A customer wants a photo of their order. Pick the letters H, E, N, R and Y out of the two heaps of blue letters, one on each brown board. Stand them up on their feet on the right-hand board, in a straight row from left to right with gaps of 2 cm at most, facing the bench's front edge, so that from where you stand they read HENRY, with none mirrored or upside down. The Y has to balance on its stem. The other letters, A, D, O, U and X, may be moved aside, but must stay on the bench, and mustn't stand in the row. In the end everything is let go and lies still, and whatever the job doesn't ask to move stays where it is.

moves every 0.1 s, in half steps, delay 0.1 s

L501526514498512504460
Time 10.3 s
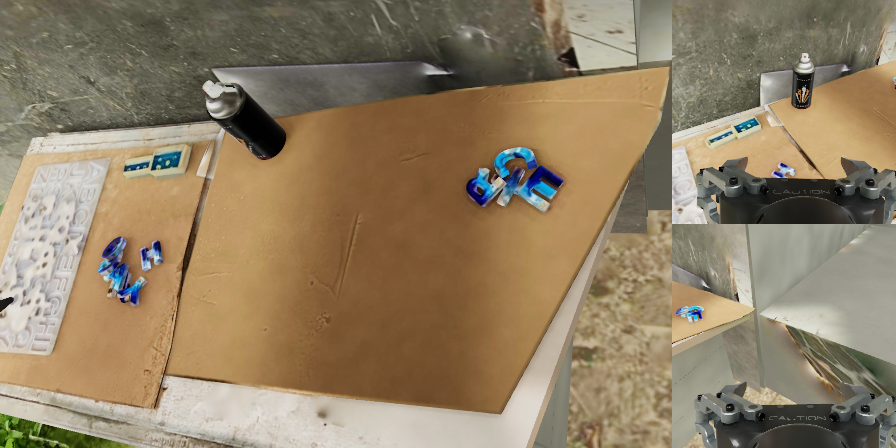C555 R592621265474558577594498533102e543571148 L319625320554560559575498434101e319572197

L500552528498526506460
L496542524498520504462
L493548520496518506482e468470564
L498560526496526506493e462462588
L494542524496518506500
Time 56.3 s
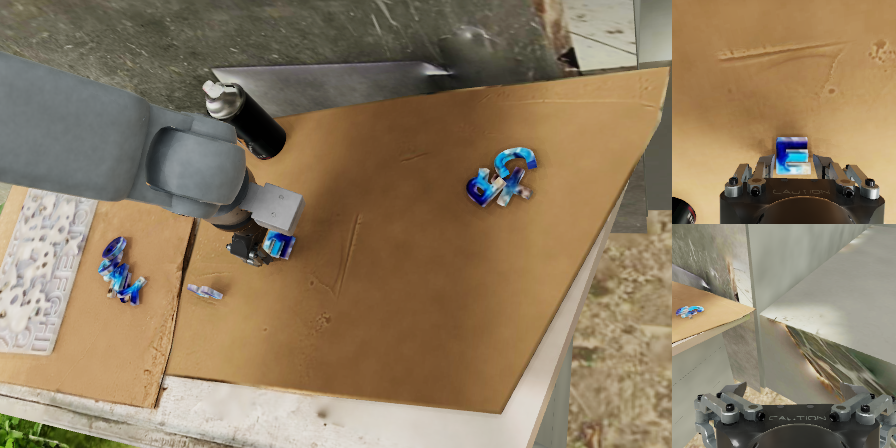C555 R592621265474558577594498533102e543571148 L391674335472595512460500408040e379519314

L500500498500500500492
L500500498500500500492
L500500498500500500492
L500474498500498498490
L500448500502496496490
L498458498509488485490
L495480486512480475490e445468480
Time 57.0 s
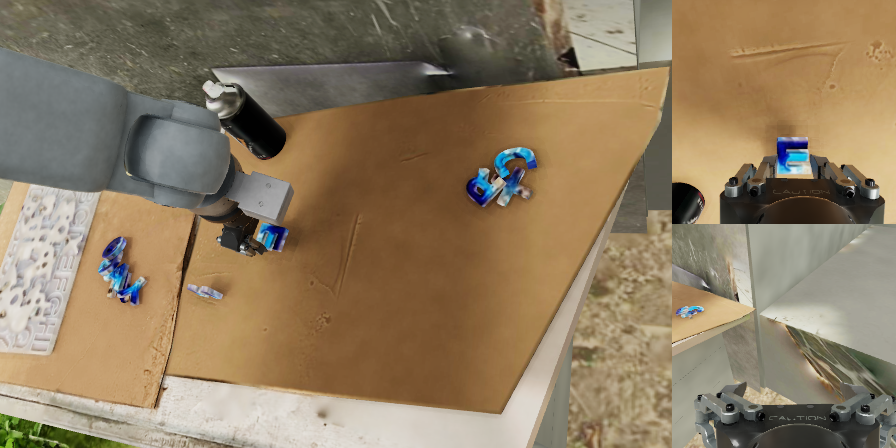C555 R592621265474558577594498533102e543571148 L392668336475596514462504407036e375514312

L490492475512476473490e443476478
L489492481514478475490
L486498473512476475490
L490496475512476473490
L492496475512476471490e430504467
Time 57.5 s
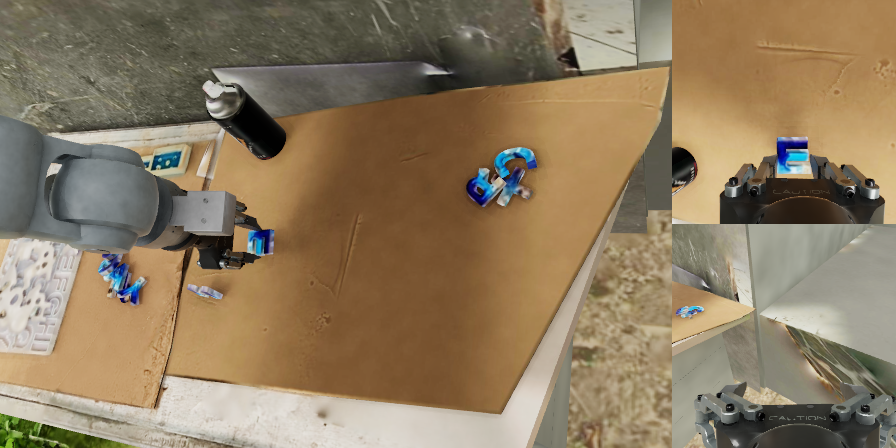C555 R592621265474558577594498533102e543571148 L389666332495597524486523404036e356511305

L490498475514476473490e436508466
L489498477514476475490
L490500475512476473490
L489500477512476473490
L487500477514476473490
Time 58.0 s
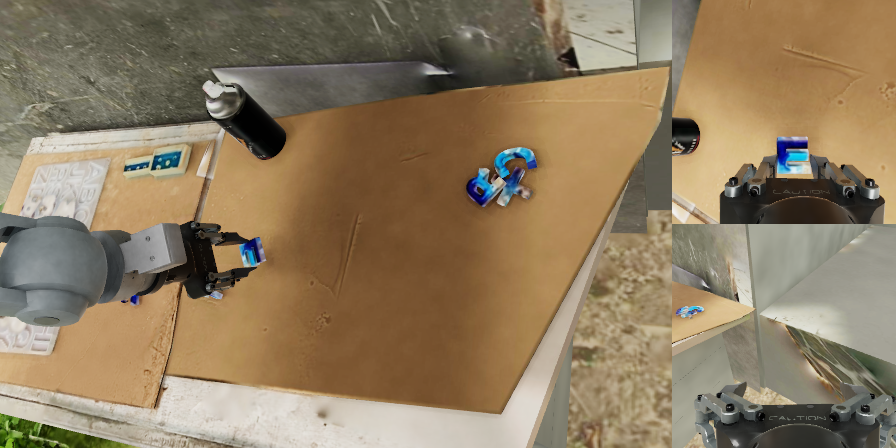C555 R592621265474558577594498533102e543571148 L387665328513592538515536408036e337515294

L489500477514476473490
L488500475512476473490
L489500479514476473490e442542438
L487500479514476473490e450546441
L489498481514476473490
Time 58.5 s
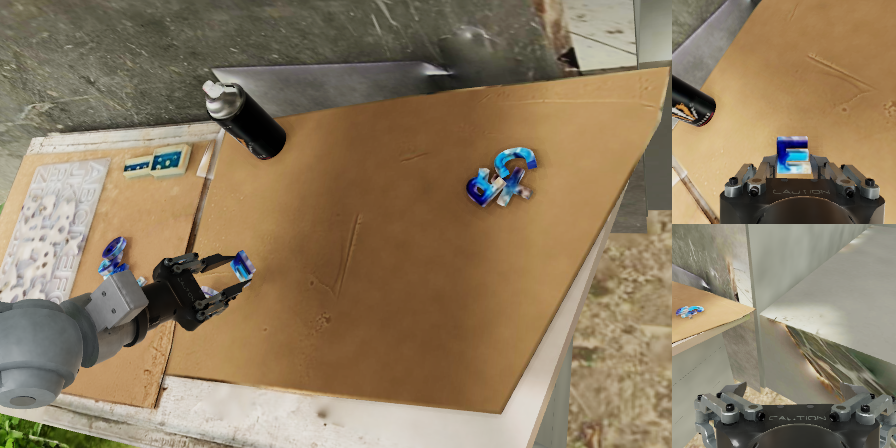C555 R592621265474558577594498533102e543571148 L384665323525581554544540419036e322525281

L491496485514476473490
L487498485514476473490
L485500485516476475490
L485500485516476475490
L489500485514478473490
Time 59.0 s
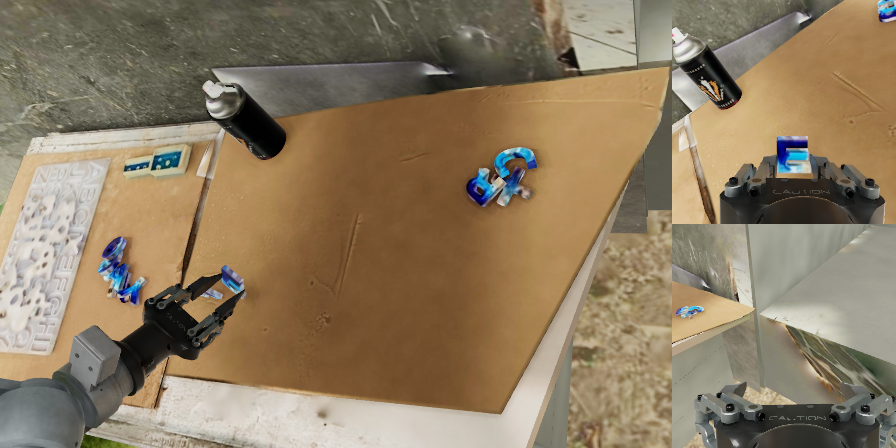C555 R592621265474558577594498533102e543571148 L382664319530565570570535438036e316536274

L489500487514478473490
L487502487514478475490e503558490
L489504487516478475490e501564482
L485502489516476475490
L492504494509486485490
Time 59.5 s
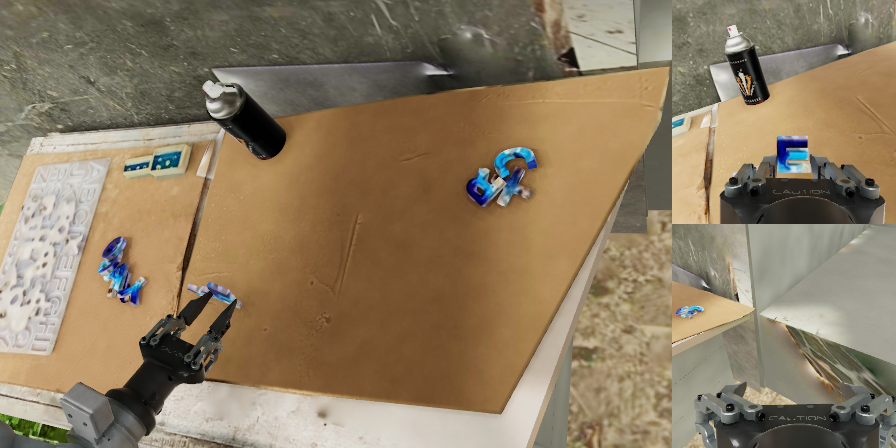C555 R592621265474558577594498533102e543571148 L378663315527547584589522459036e317549272

L496502498507492490490e490528469
L494500500509488487490e472532430
L488502497507488486490
L490498503507490490490
L492496507509490491490
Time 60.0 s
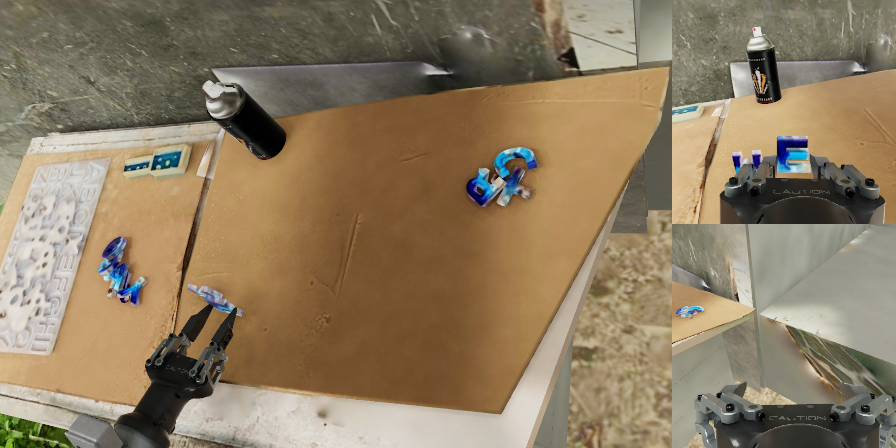C555 R592621265474558577594498533102e543571148 L377665313524540589594513469037e314559260

L496500506507490490490
L491502509506490492490
L497502510507492490490
L496504506507492490490
L493500510509490491490
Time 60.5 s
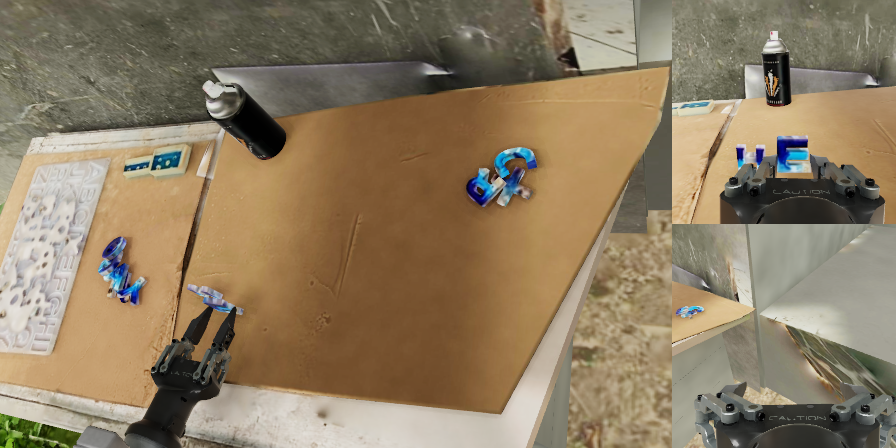C555 R592621265474558577594498533102e543571148 L377666313520533592597506477036e312566244

L495500508506492494490
L496498506
L498496506
hold
hold
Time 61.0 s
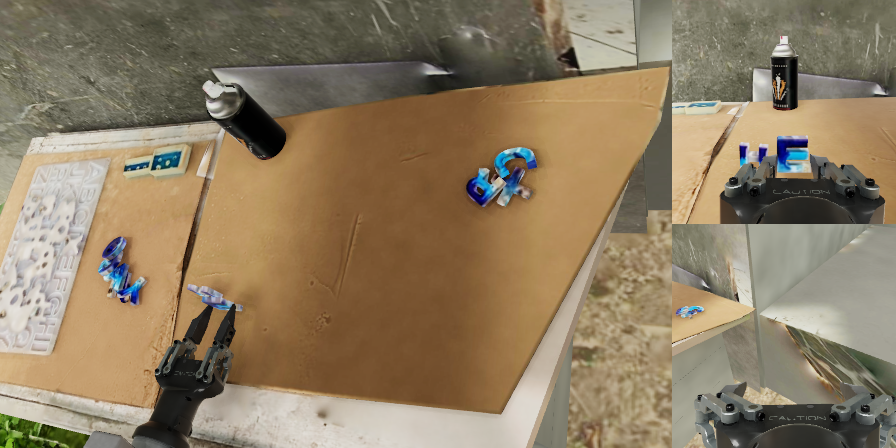C555 R592621265474558577594498533102e543571148 L376666314517530594598503481037e312570235

L501504512
L505510518
L505510520498500500490
L503510516e503510480
L503506514e504512472
L501508512
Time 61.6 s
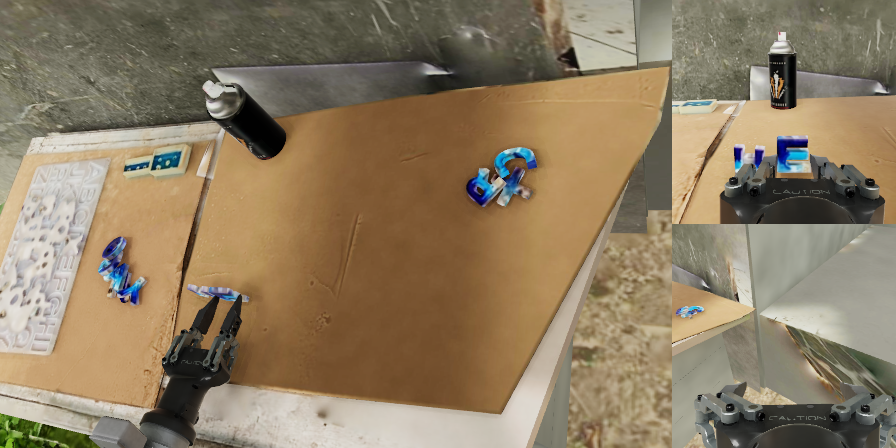C555 R592621265474558577594498533102e543571148 L378668317518531594598503481036e313572234

L501504510
L500508504
L500512504
L500510502e506512472
Le504508474
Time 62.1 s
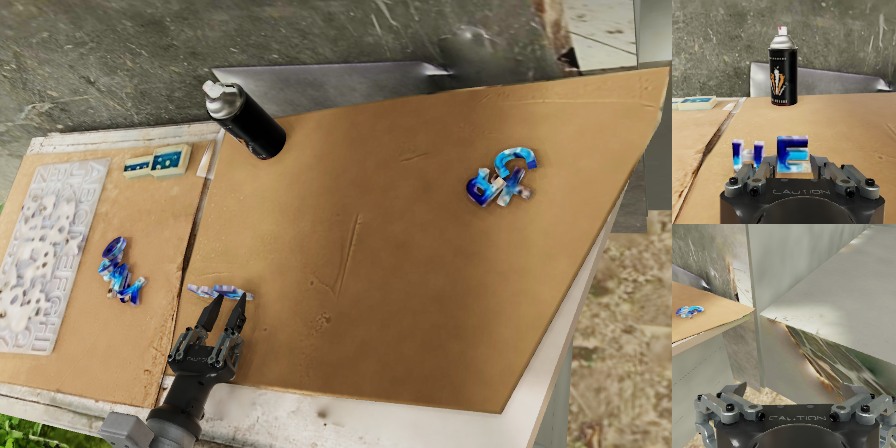C555 R592621265474558577594498533102e543571148 L378670319517531594598503481036e314574232

hold
hold
hold
L498502500498500502514
L498502500498500502510
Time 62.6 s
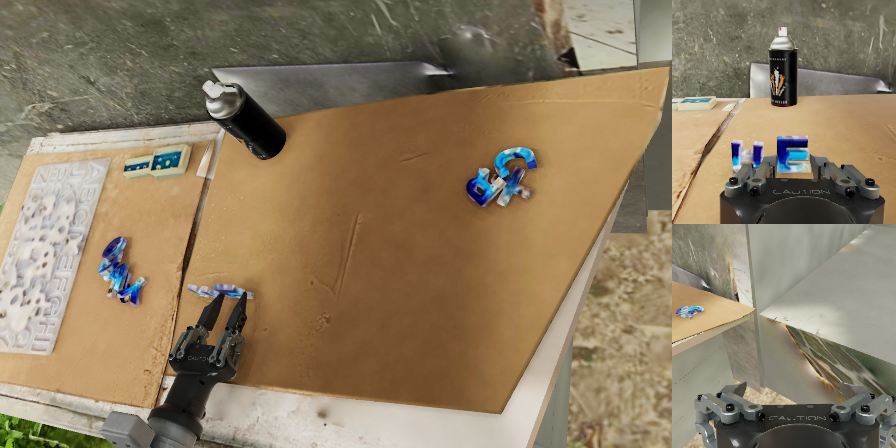C555 R592621265474558577594498533102e543571148 L378670319517531594598503481038e314575229

L500500498500500500507
hold
hold
hold
L497494484
L494490470
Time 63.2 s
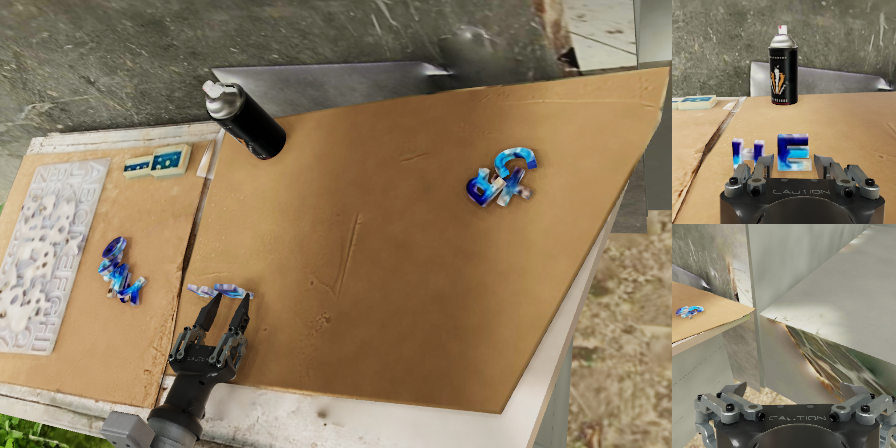C555 R592621265474558577594498533102e543571148 L378670318517531594598503481046e314574229

L514464467498508500500
L536438474496516498500e472442494
L556442496496520498500e480454495
L567456514496518498500
L565462522496516496500
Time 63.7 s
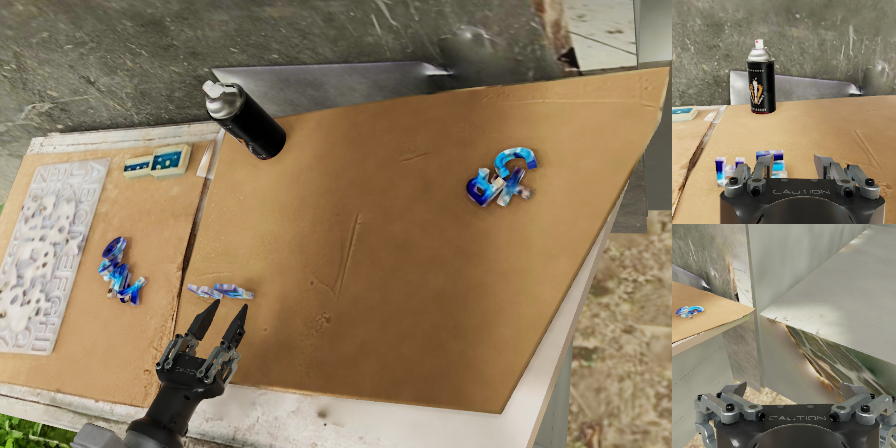C555 R592621265474558577594498533102e543571148 L385661313527534590596502471046e310566228

L567472522496518496500
L569482522498518498500e504510496
L569486520498518498500e507518490
L569490520496516496500
L569492522496516498500
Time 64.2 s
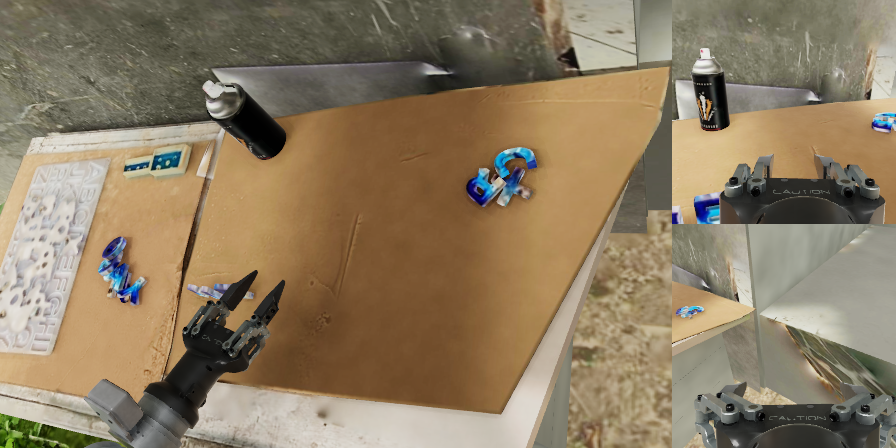C555 R592621265474558577594498533102e543571148 L402657317542537583589499455046e310567230

L571492523498516498500
L571494521496516496500
L571498519496518498500
L567500520496518498500
L569504518496516498500e524542504
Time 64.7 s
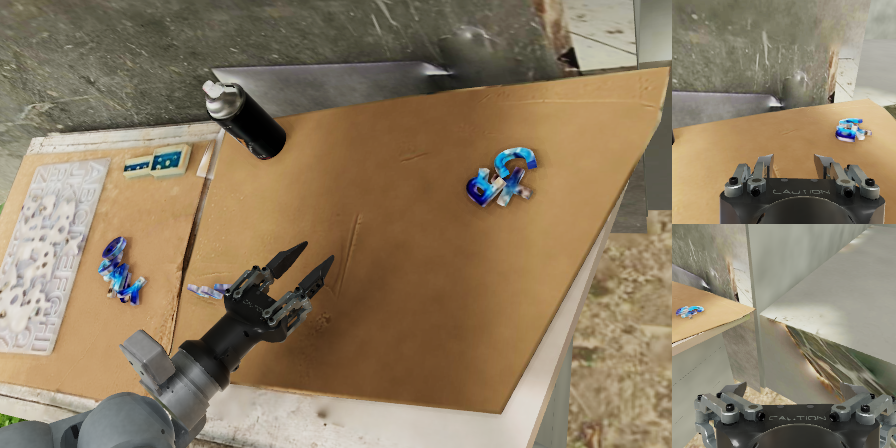C555 R592621265474558577594498533102e543571148 L421655322555538574581495442046e314574233

L569504518496516498500e528546504
L567502522496516498500
L562506526498516498500
L565512522496516498500
L559518516496516500500
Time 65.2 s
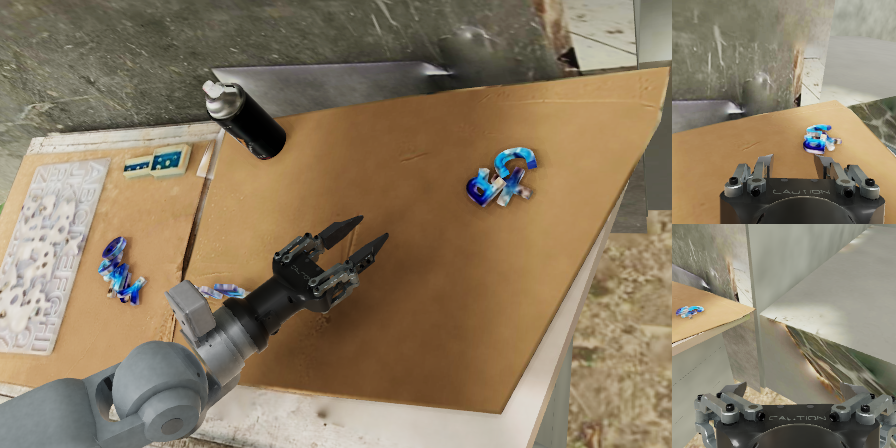C555 R592621265474558577594498533102e543571148 L439657327567540563571491430046e321584237

L537510512498510500500
L527516510498508500500
L527520510498508500500e524526508
L525520512498506500500e524526506
L517516511498506500500
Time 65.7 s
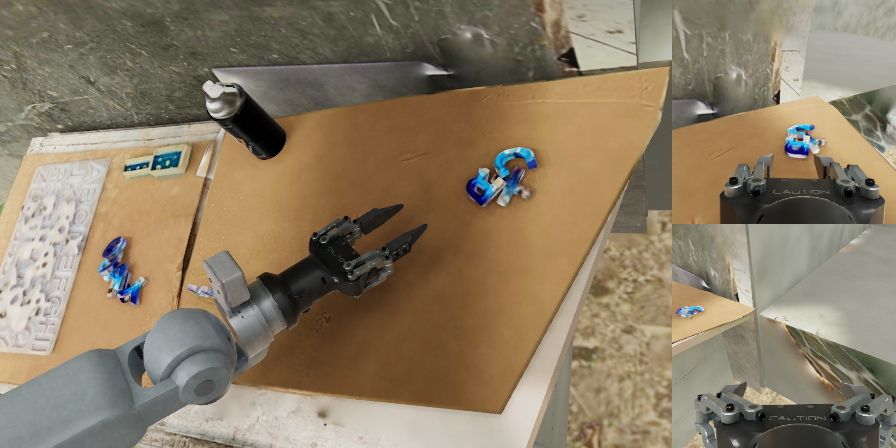C555 R592621265474558577594498533102e543571148 L449661329573541555564489424046e327591241

L513512511
L512512507500504500500
L514510501
L510508507498504500500
L512508505
